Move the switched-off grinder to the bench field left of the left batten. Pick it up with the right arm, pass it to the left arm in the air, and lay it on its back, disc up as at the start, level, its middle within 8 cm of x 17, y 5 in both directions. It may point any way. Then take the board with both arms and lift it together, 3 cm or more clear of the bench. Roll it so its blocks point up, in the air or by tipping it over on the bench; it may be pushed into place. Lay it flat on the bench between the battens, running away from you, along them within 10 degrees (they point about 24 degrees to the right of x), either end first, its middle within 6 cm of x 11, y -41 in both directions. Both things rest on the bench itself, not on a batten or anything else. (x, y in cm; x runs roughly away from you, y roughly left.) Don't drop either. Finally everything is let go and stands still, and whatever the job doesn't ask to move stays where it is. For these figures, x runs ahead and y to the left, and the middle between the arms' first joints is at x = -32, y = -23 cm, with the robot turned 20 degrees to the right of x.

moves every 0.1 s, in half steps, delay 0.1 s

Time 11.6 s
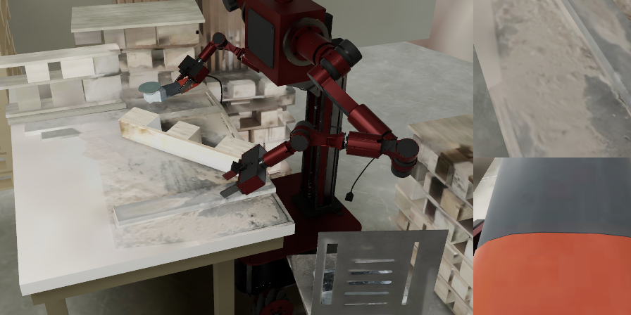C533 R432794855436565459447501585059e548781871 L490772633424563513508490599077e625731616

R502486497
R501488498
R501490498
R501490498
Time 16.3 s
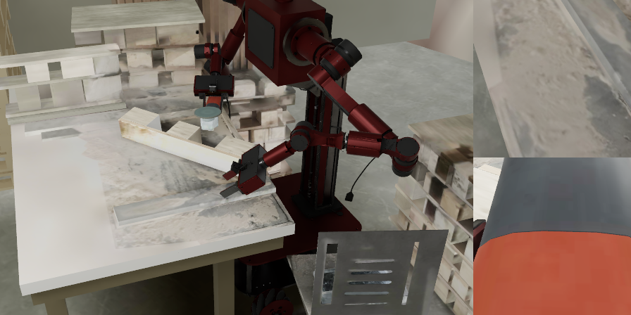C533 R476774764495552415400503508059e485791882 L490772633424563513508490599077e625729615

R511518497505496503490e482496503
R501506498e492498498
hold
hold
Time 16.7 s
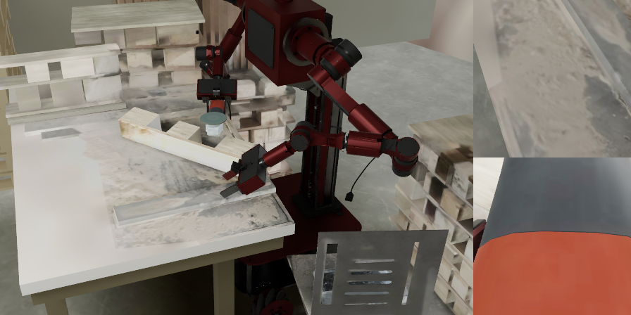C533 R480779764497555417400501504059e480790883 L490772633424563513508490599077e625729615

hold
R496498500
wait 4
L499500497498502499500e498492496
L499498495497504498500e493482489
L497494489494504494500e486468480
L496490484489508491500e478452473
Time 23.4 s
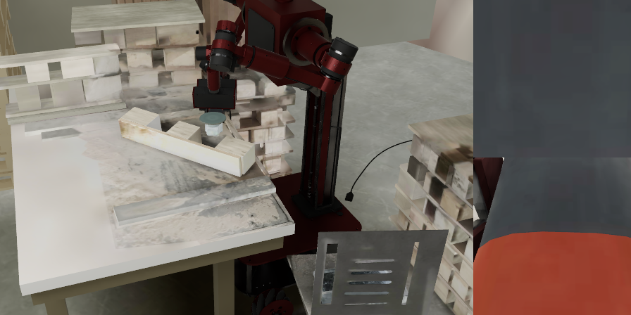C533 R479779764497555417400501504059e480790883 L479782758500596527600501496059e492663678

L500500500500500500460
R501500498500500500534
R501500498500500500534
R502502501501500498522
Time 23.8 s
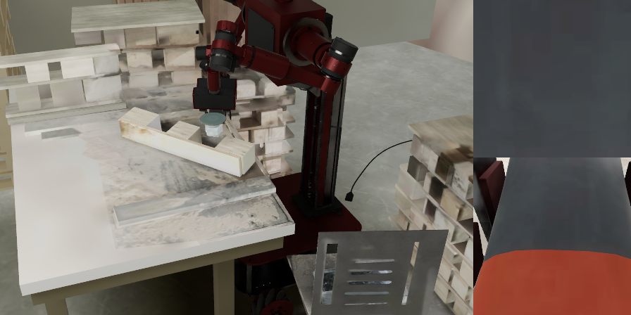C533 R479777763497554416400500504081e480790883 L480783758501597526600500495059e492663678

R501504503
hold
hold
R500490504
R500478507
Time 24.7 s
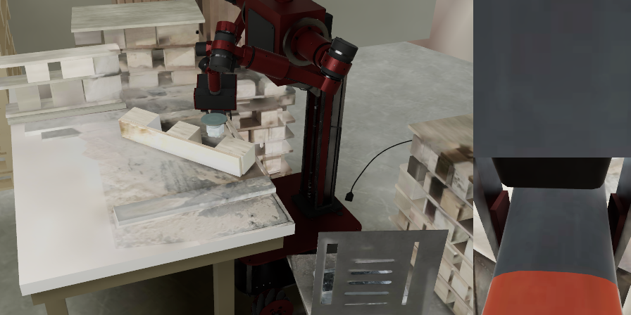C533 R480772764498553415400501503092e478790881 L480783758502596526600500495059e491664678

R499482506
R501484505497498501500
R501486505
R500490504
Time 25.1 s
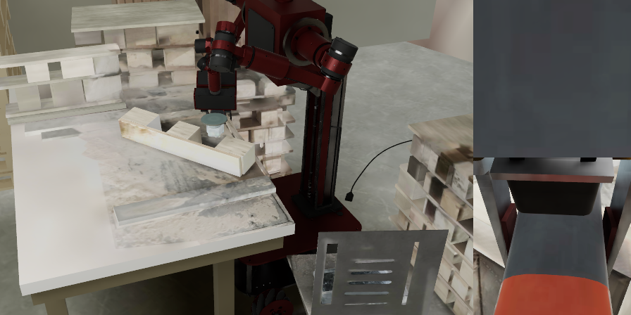C533 R480769765499552415400501502092e476789880 L480783758502596526600500495059e491664678

R501490503498498499500
R501490503
R500492504
R501492503
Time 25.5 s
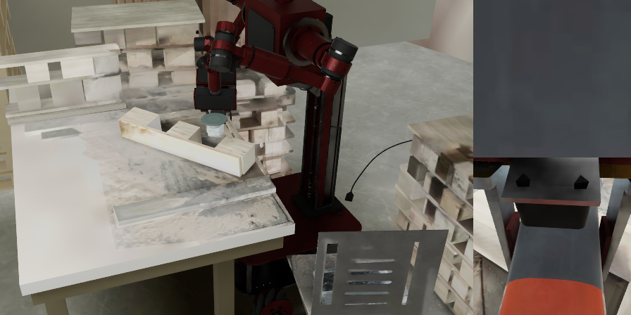C533 R480767766500551414400501501092e475789880 L480783758502596526600500495059e491664678

R499494502
R499494502497498501500
R501494503
R501496503
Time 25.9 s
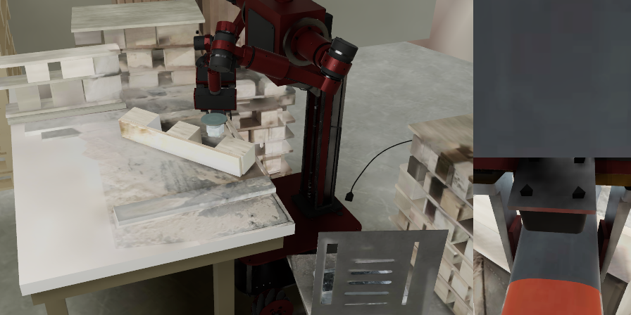C533 R480766766500550414400501500092e474788880 L480783758502596526600500495059e491664678

R501496503
R501496503498498499500
R501494503
R499494502
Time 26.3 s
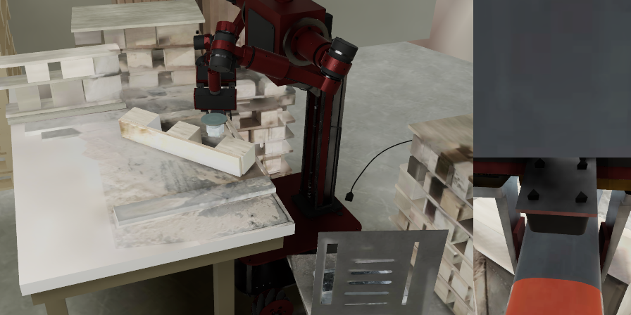C533 R480764767501550413400501499092e474788881 L480783758502596526600500495059e491664678

R500494500498498499500
R502496501
R501496503
R501494503497500501500
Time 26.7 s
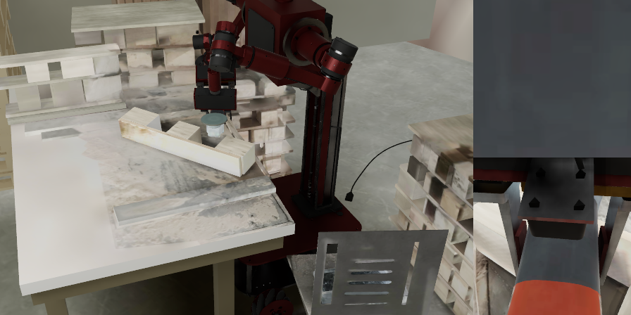C533 R480763767502549413400501498092e473788881 L480783758502596526600500495059e491664678

R499494502
hold
hold
hold
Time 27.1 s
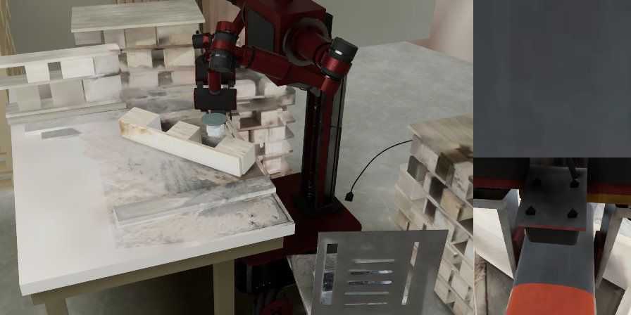C533 R480762767502548412400501498092e473788881 L480783758502596526600500495059e492664677

hold
L521500473497504494490e504504477
L575500405490512482490e518510422
L639494338483520469490e537516366
L683482315484526460490e556524345
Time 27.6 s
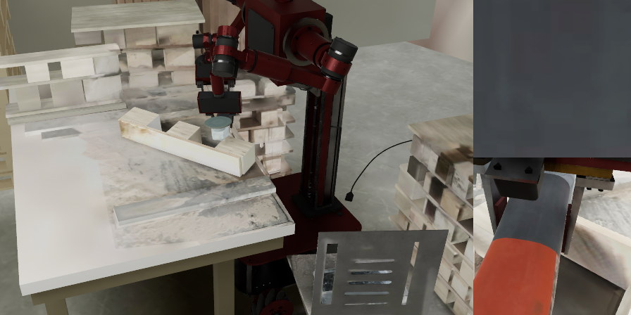C533 R480762767502548412400501498092e473788881 L491783745512597521599491488059e494665668

L680470339491528460490e563528361
L624476399496520472490e547522407
L550490462499508490490e519512464
L510498494
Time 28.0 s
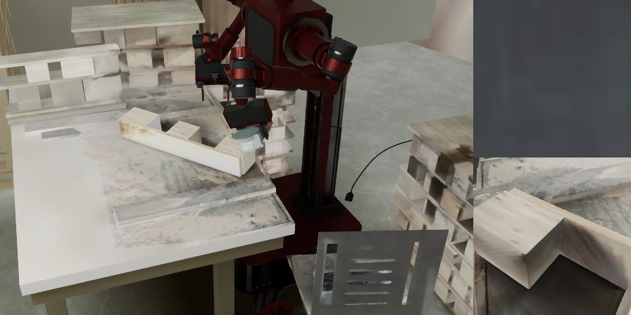C533 R480762767502548412400501498092e473788881 L521778717536593510591467475059e504670643

hold
hold
hold
L504520477500504496490e507524481
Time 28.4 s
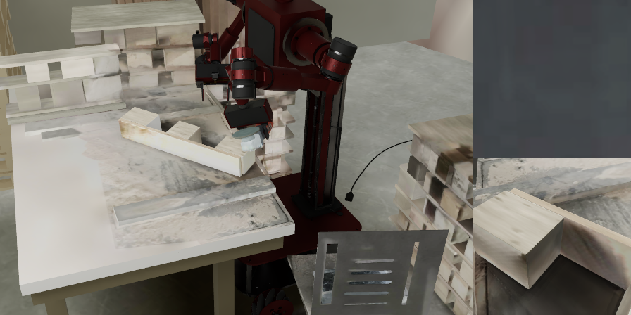C533 R480762767502548412400501498092e473788881 L521778717536593511591468474059e505670643

L519564432501508491490e523576441
L543598400500510488490e542612416
L551584416500508488490e542594432
L528538463500504493490e522544471
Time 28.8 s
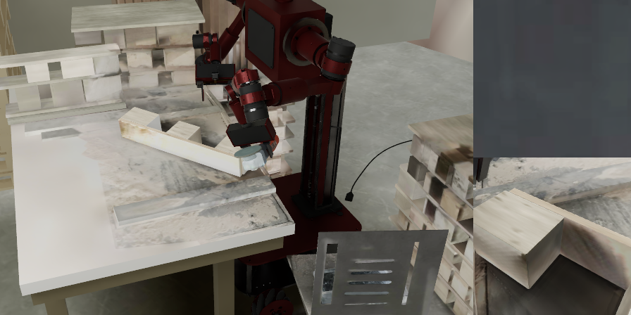C533 R480762767502548412400501498092e473788881 L526792702541591508587463469059e510684632

L507508495
hold
hold
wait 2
L497502494502500501490e511502490
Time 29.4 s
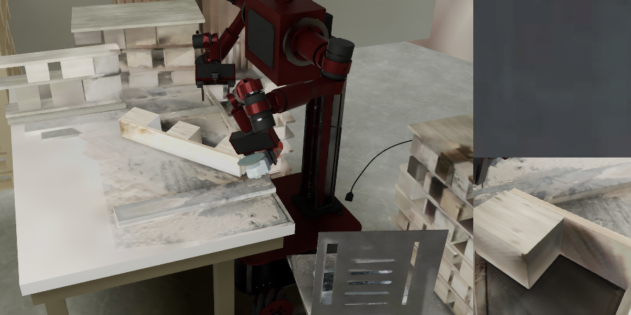C533 R480762767502548412400501498092e473788881 L529795700543590508586461468059e513689628

L485508482509498505490e532508470
L471516462515498511490e561514443
L464524442516498516490e587522426
L465530421516496521490e613528418
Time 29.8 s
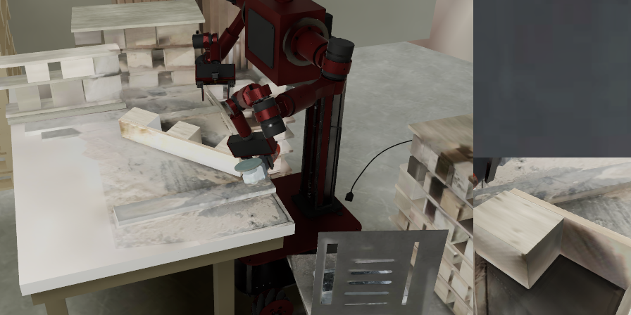C533 R480762767502548412400501498092e473788881 L524797694538591514588469465059e522691621

L471534404516496524490e635528419
L482538392514496524490e647528427
L497538387509496524490e650528442
L512534389504498521490e645526458
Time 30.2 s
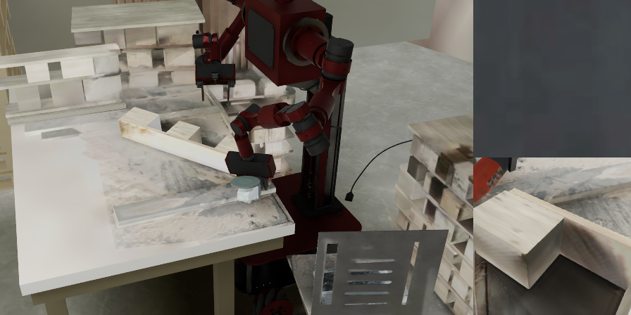C533 R480762767502548412400501498092e473788881 L519805674521594525593488464059e547696606

L521530401502500517490e627520473
L500500500500500500490
L500500500500500500460
L497500466499512509460
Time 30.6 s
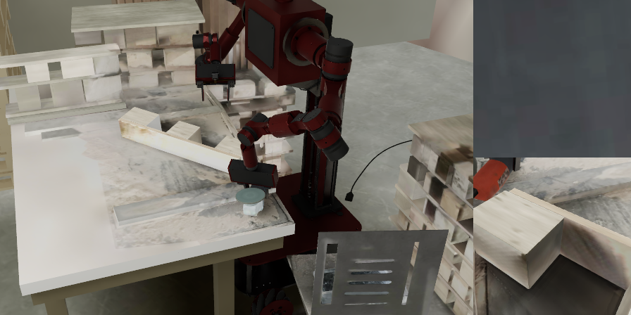C533 R480762767502548412400501498092e473788881 L518808671515595528595494468061e558699602

L515504439497512505460
L502500485499502502460
L496496514499504502460
L498498511
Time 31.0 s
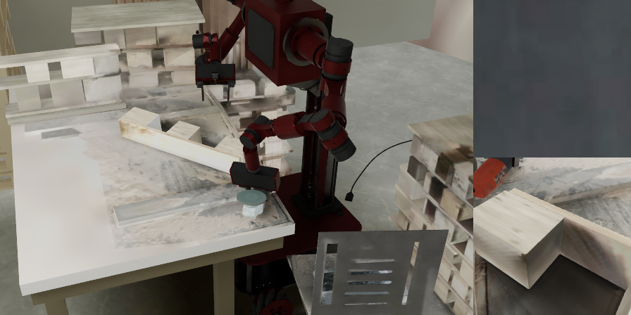C533 R480762767502548412400501498092e473788881 L520808666514595527594496466060e562699601

hold
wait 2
L502500497500498500490
L506500494500496500490
L512500491501494503490
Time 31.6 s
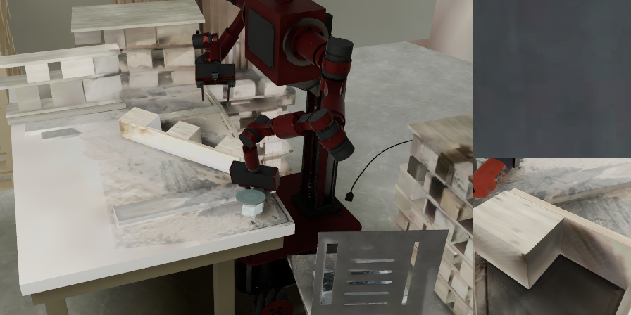C533 R480762767502548412400501498092e473788881 L520808666514596526594496465060e561699601

L516500489501490503490
L512500491
L511500490500496500490
L514500488499494502490
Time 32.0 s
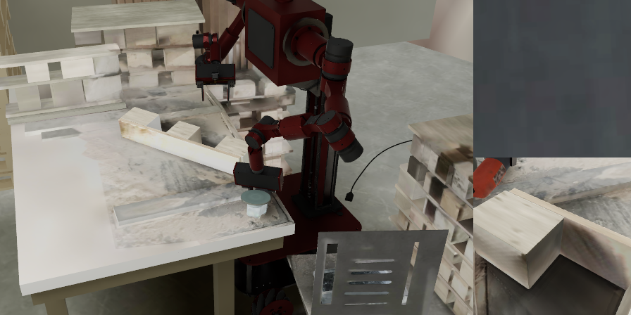C533 R480762767502548412400501498092e473788881 L522808665511595528596497472060e567700600

L513500489
L512502488499498502490
L512500488501496503490
L513500489
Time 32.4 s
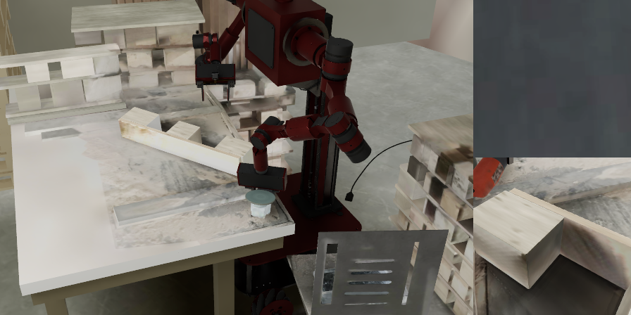C533 R480762767502548412400501498092e473788881 L524807664508595529597499477061e573700600

L510502492500500500490
L508502491499500502490
L509500489499500502490
L509500489499500502490
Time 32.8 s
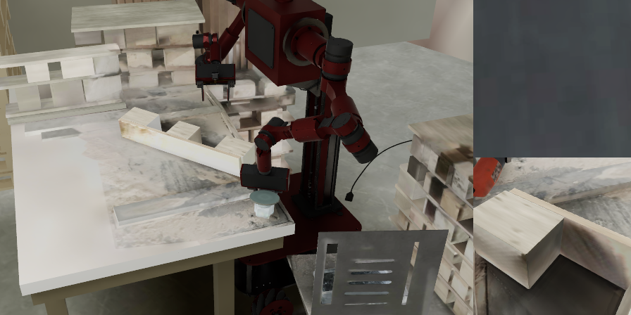C533 R480762767502548412400501498092e473788881 L526807663507595530598499480061e577701599

L509502489499498502490
L507502488
L507502488
L507502488497500501490
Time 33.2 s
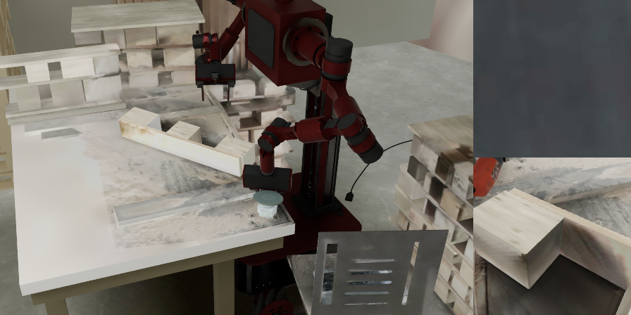C533 R480762767502548412400501498092e473788881 L528807663505595531599500483062e581701599

L507502488
L507502488
L507502488500500500490
L508500486
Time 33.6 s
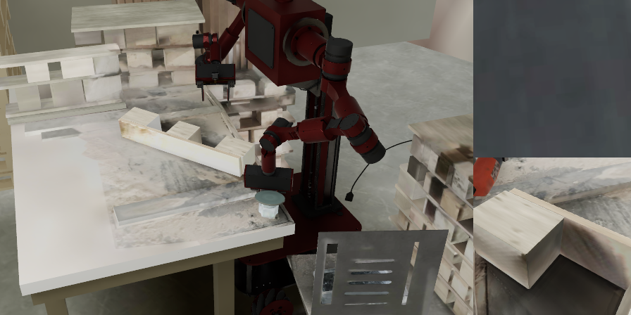C533 R480762767502548412400501498092e473788881 L528807662504595531599500485062e583702599

L509502484497500501490
L507502483
L507502483
L507502483497500501490
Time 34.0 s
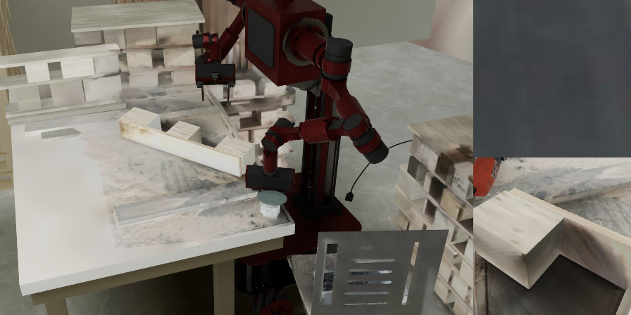C533 R480762767502548412400501498092e473788881 L529807662503595531599501486063e585702599

L508502482499498502490
L508502482
L506502482
L506502482
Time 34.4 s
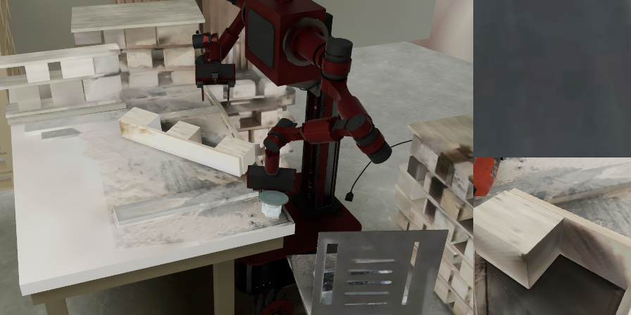C533 R480762767502548412400501498092e473788881 L530807662502595531599502488063e587702600

L505502484
L506502482
L505502484
L506502482
L505502484
L505502484
L505502484
L505502484
L505502484
L505502484
L505502484
L502502492e500500500
L498500508e489500498
L495500516500500500490e484502500
L498500511e493502500
hold
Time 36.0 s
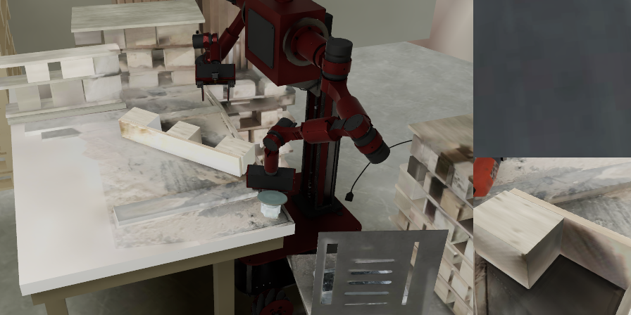C533 R480762767502548412400501498092e473788881 L529807662502595530599502487062e585702599

hold
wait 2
R501506503e505502503
R500522507503506495500e524508514
R500542512505516491500e553514524
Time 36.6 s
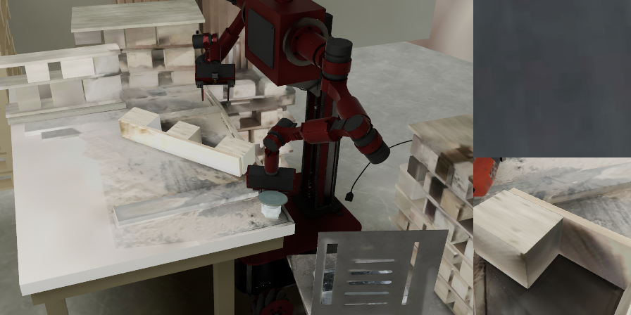C533 R480763768501548412400501499092e475788883 L530807662502595530599501488062e585702600

R504560521509522489500e581518536
R510578534513526487500e604516547
R515590546514532485500e626510562
R526600559518534485500e642500570
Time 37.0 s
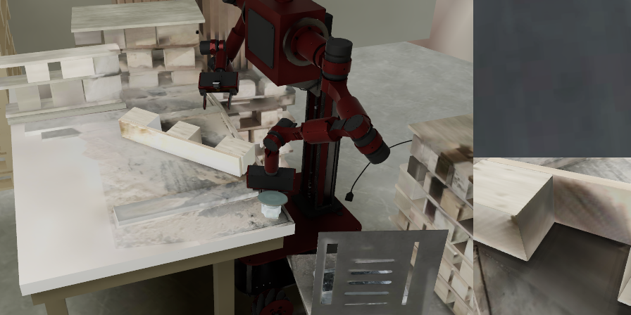C533 R480777773491554417402509517092e493791891 L530807662503595530599501488062e585702600

R539602576522534485500e652484573
R551598588524534486500e659466577
R562590599525534489500e661448581
R571576609527530490500e655430579
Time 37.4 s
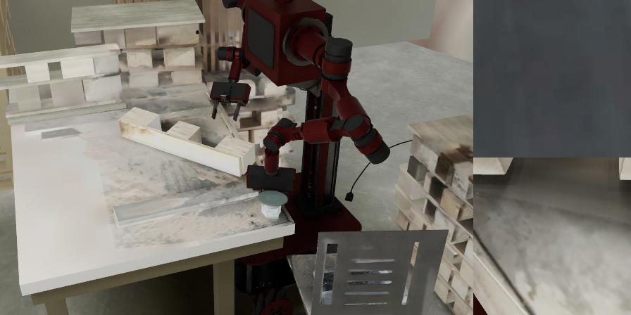C533 R489798790476568431411513544092e524786906 L530807662503595530599501488062e585702600

R576560612527524493500e646414572
R577544610526522495500e633404566
R577528606525518496500e614398558
R572516595524512498500e596400550
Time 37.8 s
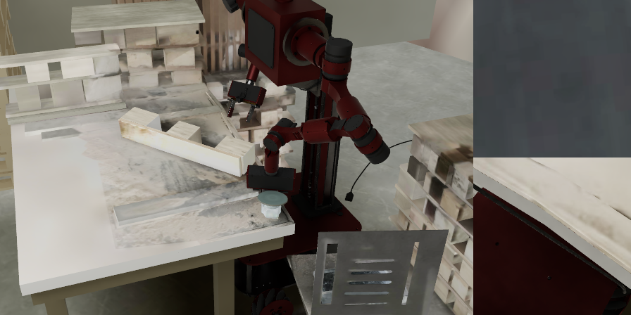C533 R504809813468581451421506561092e553769920 L530807662503595530599501488062e585702600

R563506583520510498500e577406538
R551498567517506498500e559418530
R537494547513504498500e540440519
R522496527507502500500e522464510
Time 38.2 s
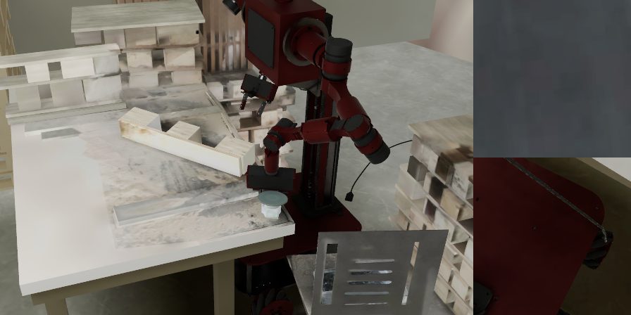C533 R515810828466587464425498566092e568752928 L530807662503595530599501488062e585702600

R508498510e509486505
hold
hold
hold
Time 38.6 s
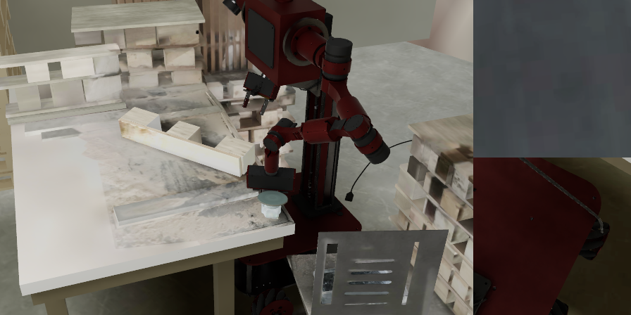C533 R518809832466588467425497567092e570747930 L530807662503595530599501488062e585702600

hold
R497510501502496504500e496504502
R489534503508486514500e488512505
R480562502516472528500e477522507
R478582498522460538500e467532509
R480590495525448545500e460536509
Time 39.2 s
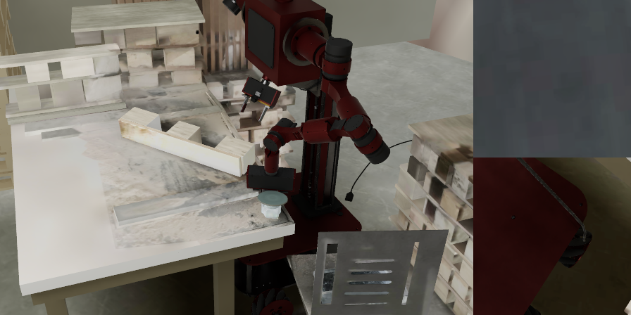C533 R515819832459585469418480554092e567750931 L530807662503595530599501488062e585702600

R486592492527438548500e457536510
R498586487527436546500e455534509
R505576487523440539500e459530506
R510560492518452532500e468522507
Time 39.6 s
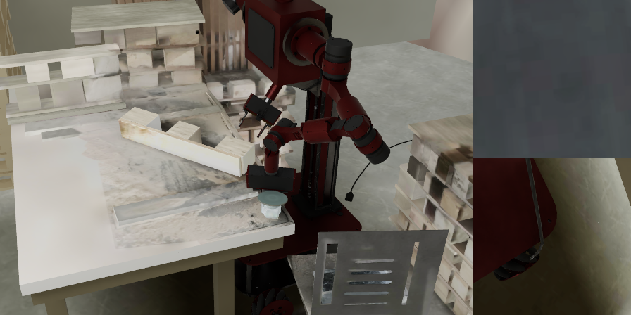C533 R514835830447577463415449514092e560757932 L530807662503595530599501488062e585702600

R507536495509470519500e479512504
R504514498503488506500e492504502
hold
hold
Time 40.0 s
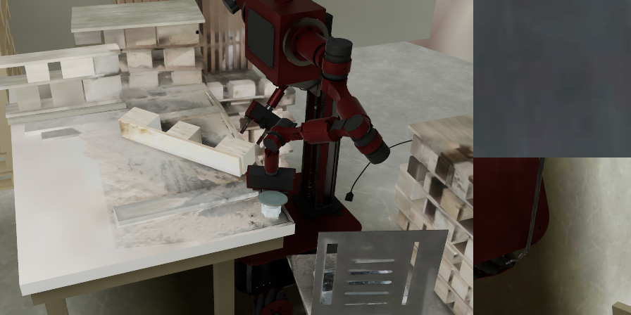C533 R515844829446572456424436490092e555760933 L530807662503595530599501488062e585702600

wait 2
R499514495e494510494
R493550480496502495500e477534480
R482592464492502490500e452560463
R465620454489504487500e431576448
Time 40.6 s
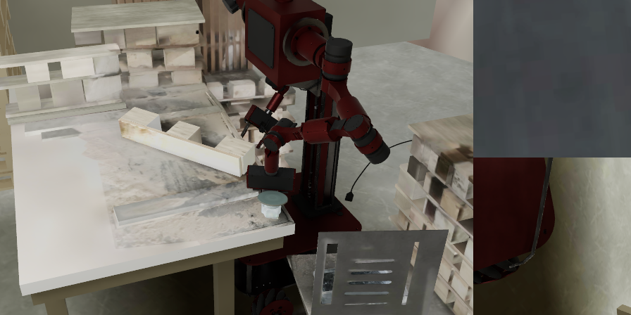C533 R514852827447572456422438491092e551765930 L530807662503595530599501488062e585702600

R445634451489506487500e416582437
R427630455493508489500e408578432
R418612461494508490500e408564435
R424586472495508493500e423546446
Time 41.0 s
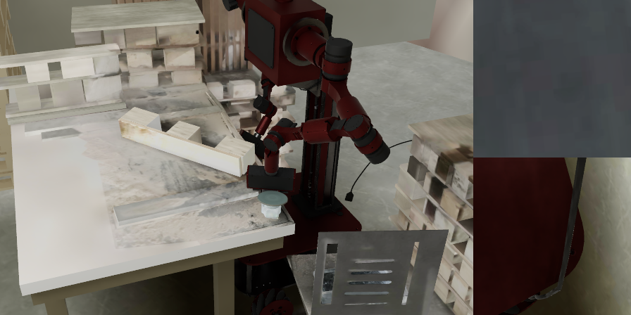C533 R504876819451574454417444498092e536779919 L530807662503595530599501488062e585702600

R447550483498506496500e453526465
R477518491e480510486
R497504498
hold
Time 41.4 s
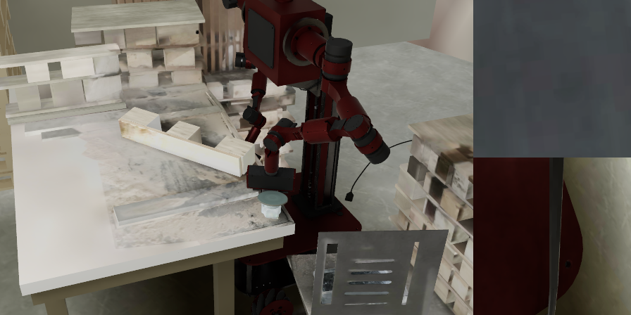C533 R492888815452574454415447503092e525786912 L530807662503595530599501488062e585702600

hold
hold
R496508495500500500469
R490516489500500500469
R493514489500500500491e521502480
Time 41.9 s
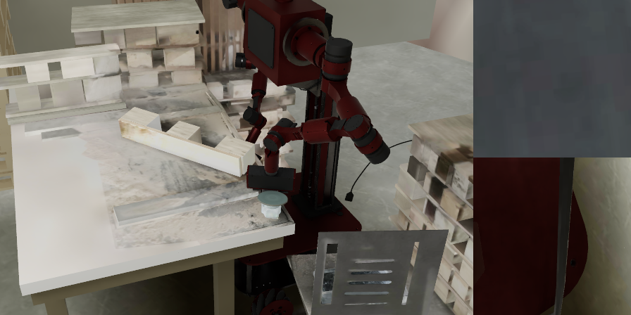C533 R493890815452575454415448503067e526786911 L530807662503595530599501488062e585702600

R492512490500500500478e528500479
R496514491500500500478
R493514491500500500493
R493512491
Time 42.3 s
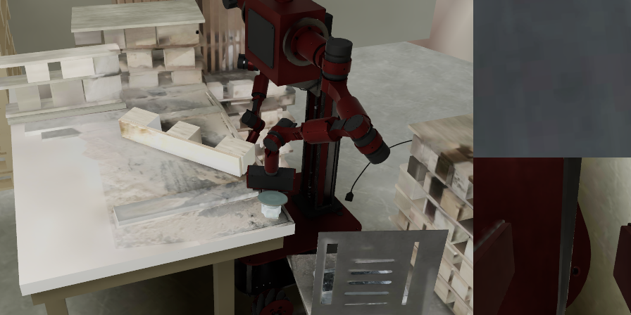C533 R491893813452575454415448503043e528787907 L530807662503595530599501488062e585702600

R492512493
R492510493e512502484
R494508494e515500486
R499508495
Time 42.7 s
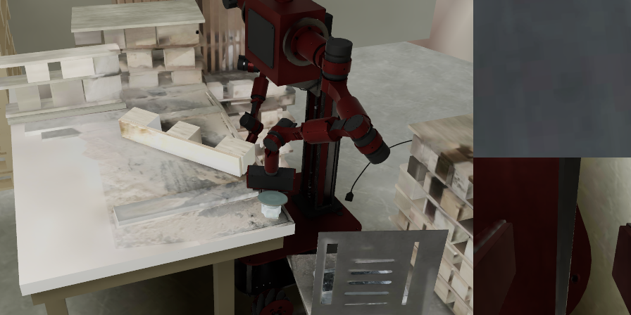C533 R489895811452575454415447503042e528787904 L530807662503595530599501488062e585702600

R498508496
R496508495
R496506495
R498502496
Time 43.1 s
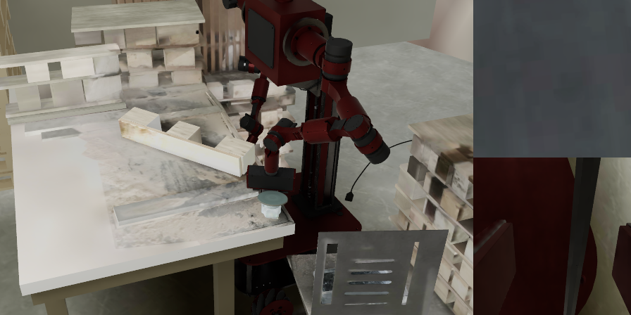C533 R489897810452575454415448503042e529788902 L530807662503595530599501488062e585702600

R497504498
R497504498
R498504496
R499504497
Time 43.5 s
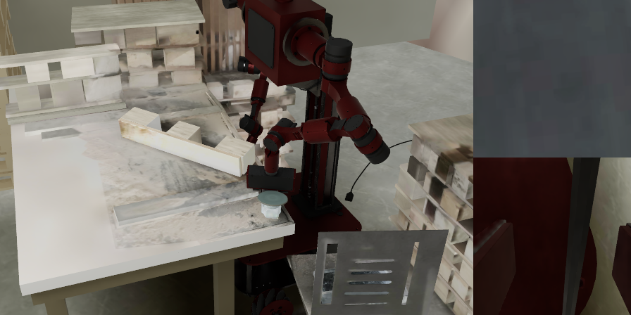C533 R489897810452575454415448503042e529788901 L530807662503595530599501488062e585702600

R498504496
R498504496
R497504498
R497504498
